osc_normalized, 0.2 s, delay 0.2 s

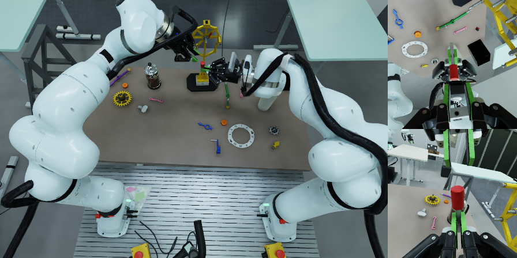R 536 -8 289, 26 96 -9, 93 -22 29, 8. L 522 34 379, 10 -63 -77, 93 -23 30, 27. Camera -143 27 1050, 44 0 -90, 3 -100 1

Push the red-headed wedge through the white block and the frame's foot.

[-0.001, -0.002, -0.003, 0.000, 0.000, 0.000, 1.00, 0.000, -0.008, -0.007, 0.000, 0.000, 0.000, 0.39]
